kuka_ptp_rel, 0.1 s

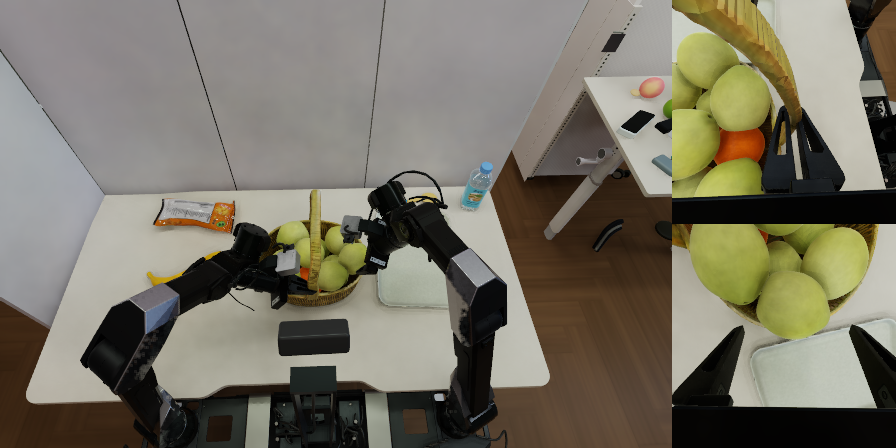R joints 25 113 -108 62 15 -47, 329 -116 149, 24 40 -88, 95 -26 15, 98. L joints -36 102 -66 11 -46 35, 235 10 152, -2 -86 -50, -100 3 0, 8. Camera -137 -23 941, 57 -3 -82, -4 -100 1

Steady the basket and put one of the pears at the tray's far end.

R: PTP_REL {A1 0.46, A2 0.37, A3 2.36, A4 -2.88, A5 -0.16, A6 0.40}
L: GRIP(0.0)
